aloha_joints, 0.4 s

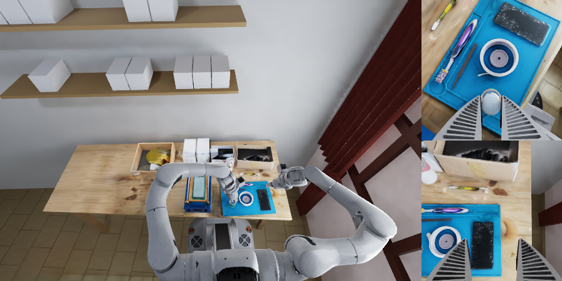R joints 44 -87 -134 -122 138 -49 -54, 471 -323 190, 34 2 -94, 5 -100 0, 82. L joints -13 17 110 -97 -125 54 29, 432 -73 102, 11 -19 -97, -86 -51 0, 32. Camera -95 68 1306, 64 0 -76, -1 -100 -1
[-0.228, 0.304, 1.925, -1.697, -2.188, 0.942, 0.511, 0.27, 0.762, -1.517, -2.347, -2.133, 2.406, -0.850, -0.934, 0.68]

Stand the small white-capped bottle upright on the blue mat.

[-0.228, 0.301, 1.925, -1.696, -2.188, 0.941, 0.512, 0.48, 0.762, -1.517, -2.347, -2.133, 2.406, -0.850, -0.934, 0.70]
